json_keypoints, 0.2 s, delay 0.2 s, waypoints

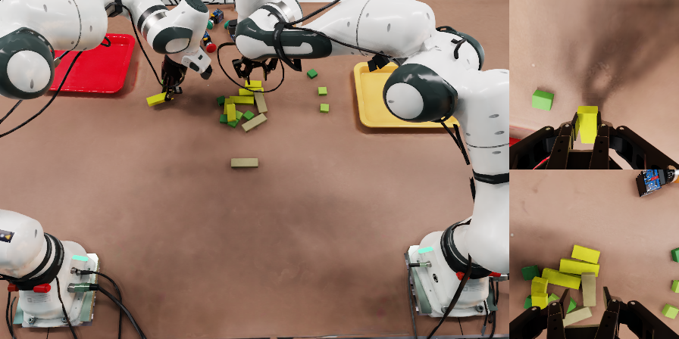R 554 -27 95, -4 -3 -100, 24 -97 2, 53. L 544 275 38, -16 41 -90, -93 -36 0, 27. Camera -179 -14 1016, 41 0 -91, -2 -100 -1
{"right": {"points": [558.8, -23.1, 215.2, 545.0, 8.2, 94.5, 562.1, -62.6, 96.2]}, "left": {"points": [563.4, 225.6, 145.4, 521.9, 266.2, 37.7, 566.2, 283.3, 37.5]}}

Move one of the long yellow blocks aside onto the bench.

{"right": {"points": [559.8, -23.4, 188.4, 547.4, 8.7, 67.8, 563.7, -62.8, 69.4]}, "left": {"points": [564.0, 223.3, 133.7, 535.6, 269.2, 26.1, 554.3, 276.3, 26.0]}}
